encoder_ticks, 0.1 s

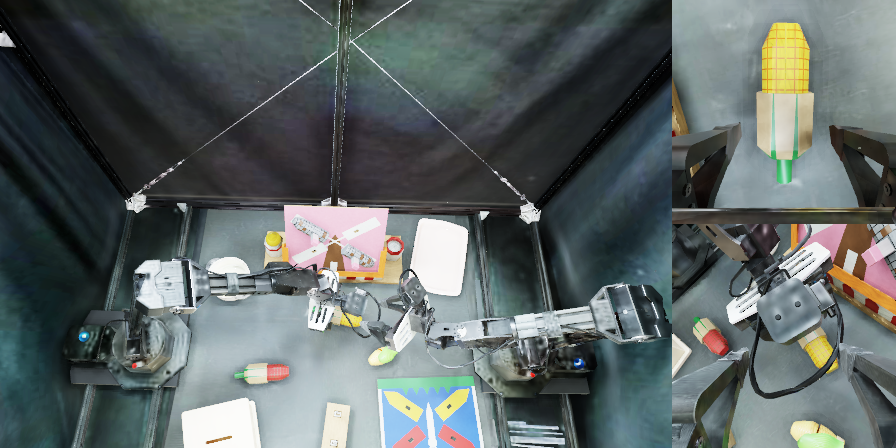R joints 3 -23 50 -76 25 115, 59 -92 192, 35 78 -52, 74 -57 -36, 69. L joints 15 22 7 -9 46 32, 103 6 40, -5 -25 -97, -98 22 0, 69. Camera -217 18 1244, 43 -2 -90, 2 -100 3
2086,1786,2619,1185,2331,3358,69,2218,2296,2131,1948,2570,2414,69

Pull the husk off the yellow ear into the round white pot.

2086,1786,2619,1185,2331,3358,69,2220,2301,2135,1943,2558,2421,69
